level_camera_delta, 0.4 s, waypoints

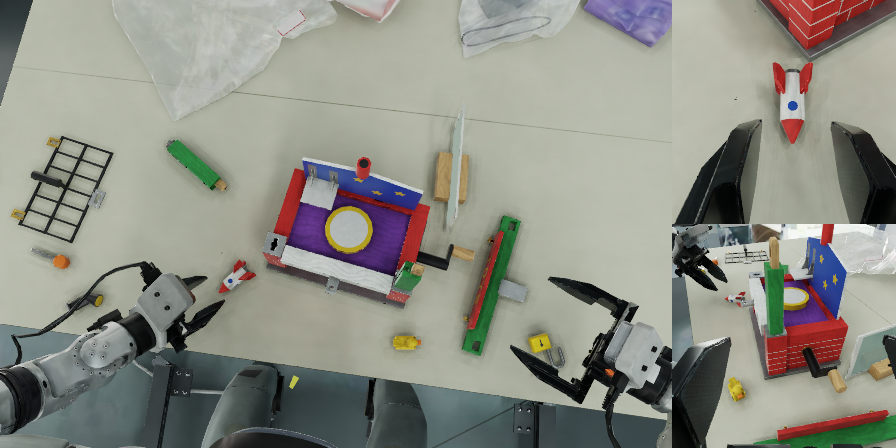R 220 640 56, -83 19 53, 53 -5 85, 82. L -171 790 102, 62 59 52, 64 0 -77, 36. Camera 837, 0 97 24, 100 0 0

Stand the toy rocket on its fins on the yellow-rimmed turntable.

R498505499498508510501 L500500500500500500499
